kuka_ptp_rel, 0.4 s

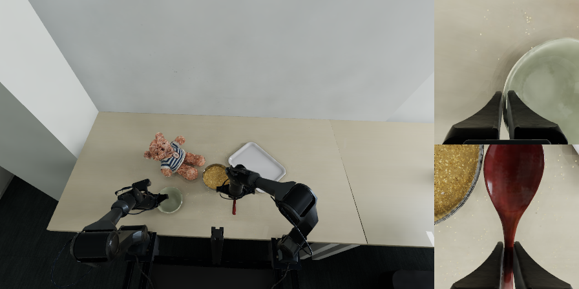R joints 50 98 -56 0 53 48, 200 -88 68, -1 -2 -100, -2 -100 2, 9. L joints 4 64 -12 -25 30 7, 158 263 48, 26 -18 -95, 26 -93 25, 5. Camera -179 -21 1050, 56 2 -83, 5 -100 1

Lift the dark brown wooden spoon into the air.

R: PTP_REL {A1 -5.89, A2 -6.62, A3 0.93, A4 -0.99, A5 -5.65, A6 4.85}
R: GRIP(0.0)
L: PTP_REL {A1 0.22, A2 -1.60, A3 0.35, A4 0.20, A5 0.39, A6 -0.42}
L: GRIP(32.3)
